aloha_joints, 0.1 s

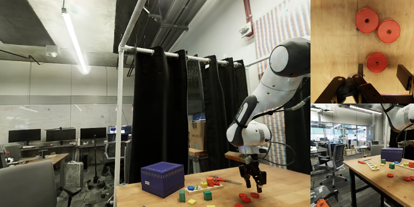R joints -24 12 -2 -125 -1 137 73, 501 -245 36, 0 0 -100, 99 -16 0, 54. Camera -44 499 369, 91 -40 14, -40 -92 -5
[-0.413, 0.214, -0.040, -2.179, -0.011, 2.393, 1.279, 0.64]

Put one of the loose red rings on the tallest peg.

[-0.413, 0.197, -0.039, -2.193, -0.008, 2.394, 1.275, 0.63]
